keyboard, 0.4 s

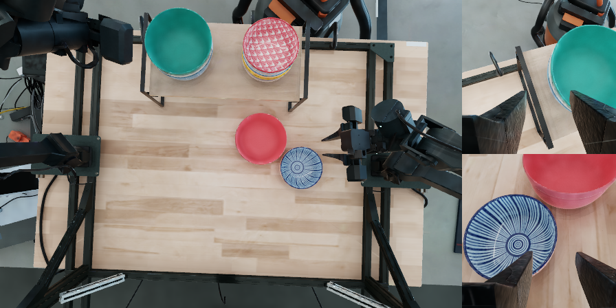R 254 683 34, -68 73 -8, -2 9 100, 34. L -233 466 247, 29 83 47, 93 -12 -36, 35. Camera 799, -1 100 2, 100 1 0

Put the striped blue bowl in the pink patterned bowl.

R> d3 f6 s3 k1 q1 L> a1 r1 s1
